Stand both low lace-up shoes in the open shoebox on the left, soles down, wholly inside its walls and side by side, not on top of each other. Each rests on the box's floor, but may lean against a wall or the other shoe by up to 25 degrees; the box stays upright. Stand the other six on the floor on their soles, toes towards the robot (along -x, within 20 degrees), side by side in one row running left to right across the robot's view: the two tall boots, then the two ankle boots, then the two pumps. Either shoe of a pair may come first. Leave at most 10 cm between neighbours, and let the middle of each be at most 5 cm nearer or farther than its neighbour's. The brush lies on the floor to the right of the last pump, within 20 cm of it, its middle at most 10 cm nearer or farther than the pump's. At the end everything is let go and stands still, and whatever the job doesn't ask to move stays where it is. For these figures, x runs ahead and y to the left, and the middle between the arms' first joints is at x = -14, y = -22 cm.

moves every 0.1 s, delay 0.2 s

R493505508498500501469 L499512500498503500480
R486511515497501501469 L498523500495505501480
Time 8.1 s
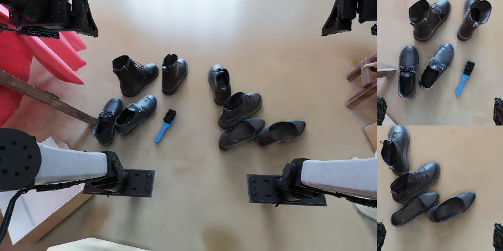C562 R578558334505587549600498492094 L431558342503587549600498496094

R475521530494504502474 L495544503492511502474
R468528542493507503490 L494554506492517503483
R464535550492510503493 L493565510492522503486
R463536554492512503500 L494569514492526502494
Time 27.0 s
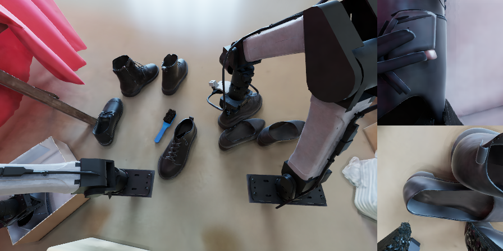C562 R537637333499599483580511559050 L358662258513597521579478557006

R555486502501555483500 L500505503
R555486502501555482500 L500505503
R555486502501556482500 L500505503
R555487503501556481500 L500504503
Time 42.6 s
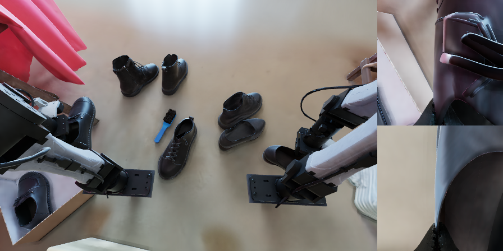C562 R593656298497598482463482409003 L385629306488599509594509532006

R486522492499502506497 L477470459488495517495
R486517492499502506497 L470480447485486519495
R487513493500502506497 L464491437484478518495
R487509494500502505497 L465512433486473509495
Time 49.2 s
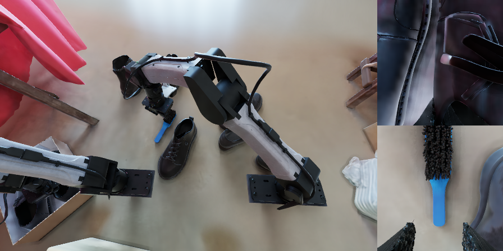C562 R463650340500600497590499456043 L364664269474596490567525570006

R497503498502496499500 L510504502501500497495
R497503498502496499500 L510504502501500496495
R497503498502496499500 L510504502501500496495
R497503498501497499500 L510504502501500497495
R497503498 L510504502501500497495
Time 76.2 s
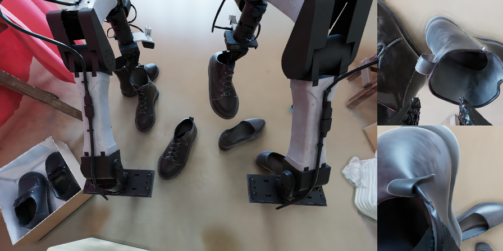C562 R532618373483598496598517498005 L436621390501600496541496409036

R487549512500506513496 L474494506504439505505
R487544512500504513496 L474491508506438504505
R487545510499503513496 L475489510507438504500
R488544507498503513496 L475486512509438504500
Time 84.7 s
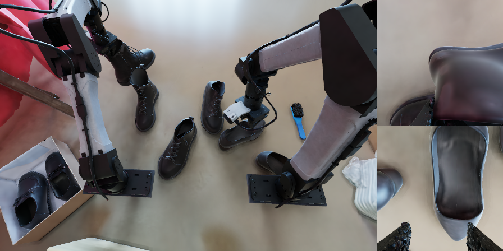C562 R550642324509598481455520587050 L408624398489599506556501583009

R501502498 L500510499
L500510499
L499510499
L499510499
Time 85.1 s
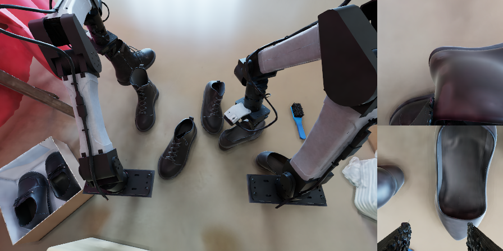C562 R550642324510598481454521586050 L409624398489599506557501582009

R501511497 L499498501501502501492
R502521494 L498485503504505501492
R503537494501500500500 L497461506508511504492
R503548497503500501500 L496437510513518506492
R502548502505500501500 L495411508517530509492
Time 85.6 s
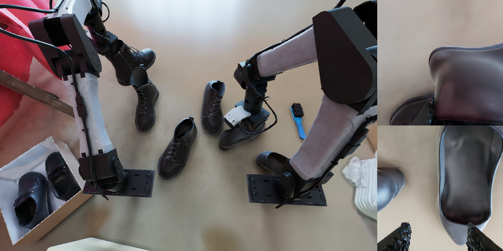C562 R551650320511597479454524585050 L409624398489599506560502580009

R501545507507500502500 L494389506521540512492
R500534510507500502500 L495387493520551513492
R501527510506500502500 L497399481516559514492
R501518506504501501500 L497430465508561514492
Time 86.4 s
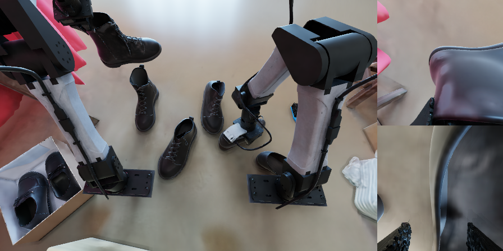C562 R552668317511597481452522585050 L408587384492595529600507507009

L500485473504558511492
L502490485505558511492
L503499491504558511492
R501501500500501500460 L503510501502557512492
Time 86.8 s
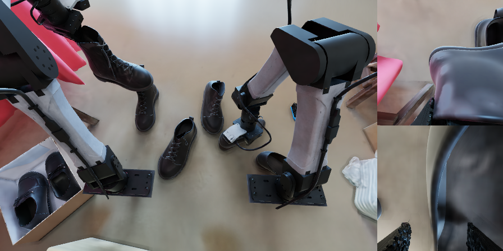C562 R552668318511598481452522585050 L406585374498596529585517450009

R501501500500501500460 L503518507501557512492
R502501500500501500469 L504528517499556512492
R501500500500501500489 L504541525496556511492
R501500501500501500493 L504561530491553509492
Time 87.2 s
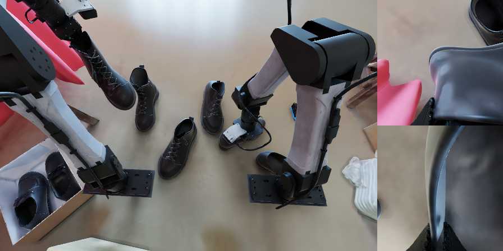C562 R553668318511598481452522585007 L407587375502595531552526419009

R501500501500501500494 L505570530489551508492
R501491499500501500494 L507574521486541503492
R501481497499501499495 L507575512483532500492
R502467495498501499495 L505568501482520498492
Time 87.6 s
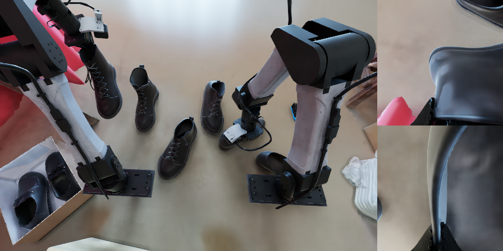C562 R553668317511598481452522585006 L406607386507598521509520403009

R502453493497501499495 L504562492480513498492
R500454496498500500495 L504547485482508498492
R499460499500500500496 L503536483484505498492
R499473500 L503528480487504499492
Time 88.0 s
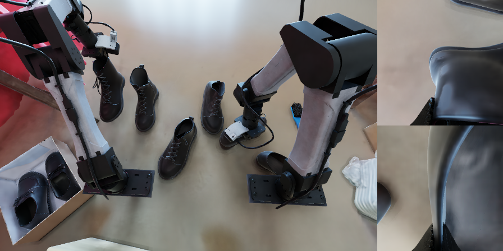C562 R553660318511598482453521586005 L406626393510599512495512401009

R500481500 L502525480488503499492
R499485502 L503526477488503499492
R499486504 L504530474487503499492
R498486505 L504529473486503498492
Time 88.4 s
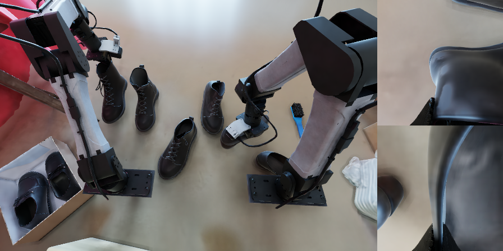C562 R553657316511597480453523585005 L406629394510599511495512401009

R498486505 L504524473486503498492
R498488505 L503519475487503499492
R499492503 L503518475487503499492
R500496500 L503518475487503499492
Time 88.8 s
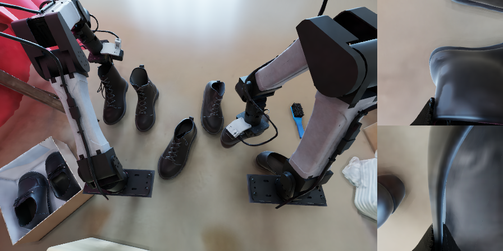C562 R553654318511598482453521586005 L406632394511599510495511401009

L503518475487503499492
L503516476488503499492
L503511477489503499492
R499500502 L502506480491502499492
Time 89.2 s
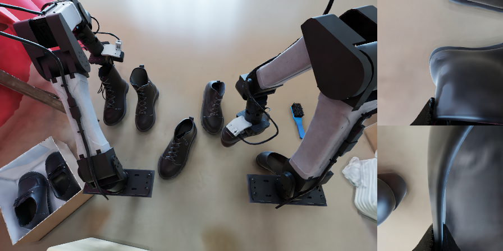C562 R553653317511597480453523585005 L407635393512599507493508401009

R499500502 L502502483493501500492
R499500502 L501502487494500500492
L501501491496499500492
L500498496
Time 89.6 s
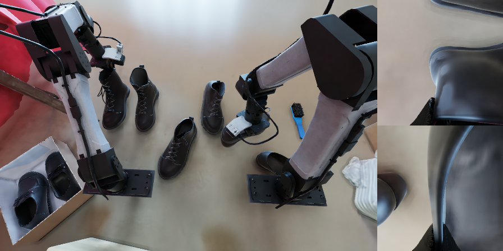C562 R553653317511597480453522585005 L407636389513599501491502400009

hold
L500498501
L500498501
L500498501
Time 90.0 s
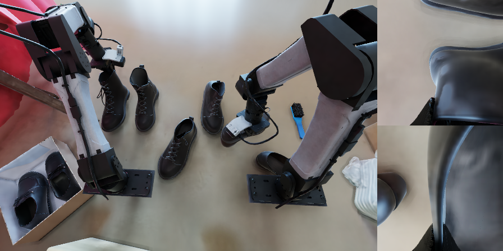C562 R553653318511598481454522586005 L408637387513599498491500400009

L500498501
L500498501
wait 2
R504498506502507500496 L500504501
R508496511503515500496 L500510501
R514491520505529499496 L500515502
R519488524506541499496 L499517504
R522487526505551499496 L498514506
R521488525504557501496 L498513507503500501492
R520491525502561502496 L499511506502500500528
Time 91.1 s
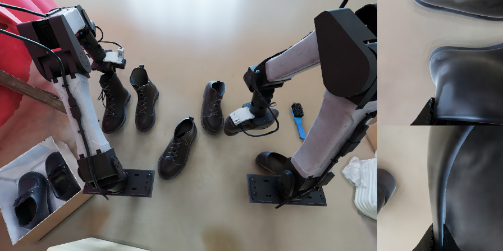C562 R559650327507599487484514598005 L408639386513599497491498400009

R518495524501562504496 L499508506502500500528
R518500523499561505496 L499508506502500500520
R518506522496560507496 L499507508503500500500
R518510522494559508496 L497494508504500500500
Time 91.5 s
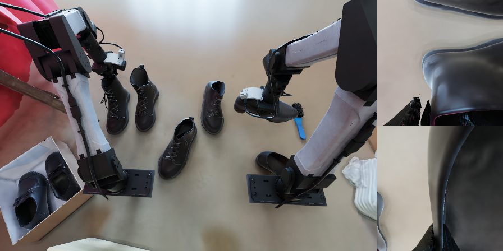C562 R566644339499600494541505591005 L408640385513599496491497400035

R518511523494558509496 L496481506504500500500
R518512526494557509496 L494465505504499500500
R518513527494556510496 L493451505505499500500
R518520529495552510496 L495452507507496501500
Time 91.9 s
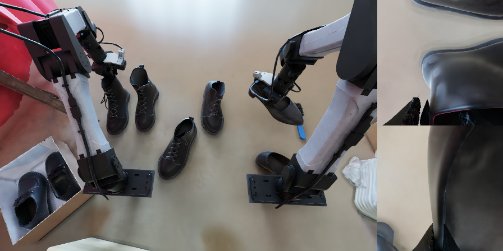C562 R574644349491600497583509555005 L408637385512599496491497400036

R517526528496547510496 L497458507508493502500
R514537522496537509496 L511467496508486502506
R511545518497528508496 L525471487508481502506
R505545511498516506496 L543477472506476502509
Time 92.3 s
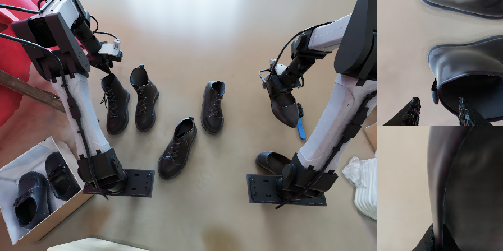C562 R581649359484599500598516509005 L409627383512599497499497400040

R502541508500509504496 L556479472508473503507
R500533507502504503496 L563484468507472504507
R500529508503503503496 L562488465507470503500
R500529505502503503496 L560490465506469503500
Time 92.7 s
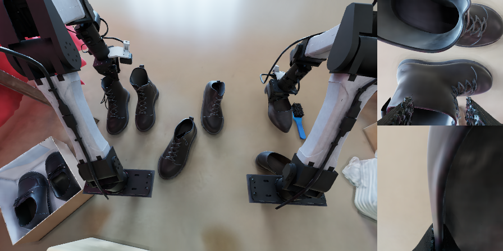C562 R582657360482598498598518500005 L427623367510599493518492402049

R499531501500503503496 L559492463506467503500
R498527500499503503496 L560492463506467503500
R499522500500503503496 L562493461506467502500
R499518501501502503496 L563493461506466502500
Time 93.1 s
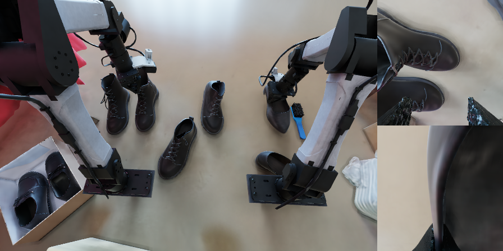C562 R582661360482598498598518500005 L448621349505599491541490409050

R499516502501502503496 L563494461506466501500
R499516502501502503496 L564495461506467501500
R499516501501502503496 L564496461505468500500
R499514501500502502496 L560498467506473498500
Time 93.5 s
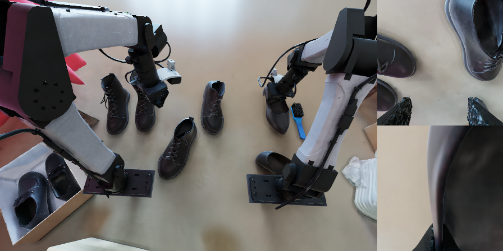C562 R581662360481598499598519500005 L470620332501600491562492422050

R500509500 L555500471506477497500
R500504501 L543505483507484496500
L535510492507490494500
L520517501506494495500
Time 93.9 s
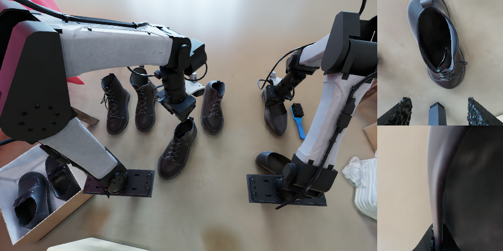C562 R581665360479598499598521498005 L488620318498600491574495432050

L510522504504497497500
L507518507504499497500
L509513508504500497500
L510508509504500496500
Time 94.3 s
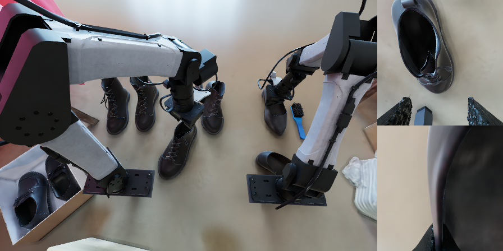C562 R581665361479598499598521498005 L490624316499600492576496436050

L510506509504500496500
L509506509504500497500
L509506508504500497500
L508505507503500497500
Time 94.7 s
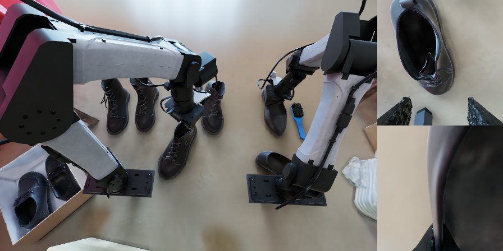C562 R581665361479598500598521498005 L490625316499600493576496436050

L506503505503500497500
L504502504
L502501502
hold
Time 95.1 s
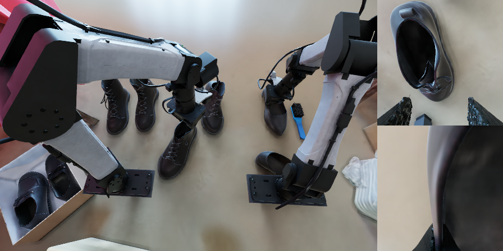C562 R581665361479598500598521498005 L492626318501600496576496435050

hold
hold
hold
R500503499 L500509500
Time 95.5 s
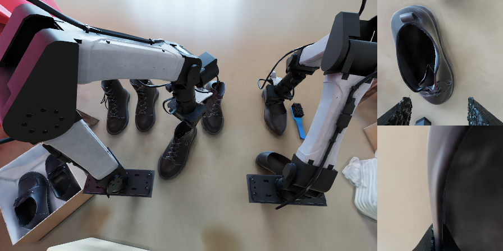C562 R581665361479598500598521498005 L492626318502600496576496435050

R500507499 L501520501499499501500
R500510499 L505537504500498500500
R500511500 L510549508501497498500
R501508502 L511549509503498497500
R501508502 L513543510504499496500
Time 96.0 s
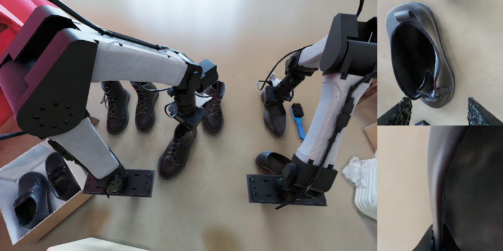C562 R581667360479598498598521498005 L492636317500600494577496437050

R501508502501500500532 L512532509504499495500
R501508502501500500532 L511525508503500496500
R501507502502500499522 L506518504
R500503502 L502515501500500499500
